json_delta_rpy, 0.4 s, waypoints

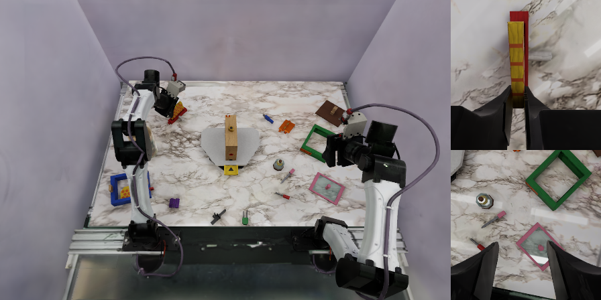R 234 -316 241, 73 16 -67, 23 -97 1, 59. L 537 282 55, 42 -33 -85, -63 -78 -1, 12. Camera -162 46 951, 50 -1 -87, -1 -100 1

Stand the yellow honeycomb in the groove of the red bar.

{"right": {"position": {"x": -0.8, "y": -0.2, "z": -1.1}, "rotation": {"roll": 0.0, "pitch": -0.1, "yaw": 0.2}, "grip": 0.73}, "left": {"position": {"x": -4.1, "y": 1.0, "z": -9.3}, "rotation": {"roll": -0.1, "pitch": -0.1, "yaw": 0.1}, "grip": 0.00}}
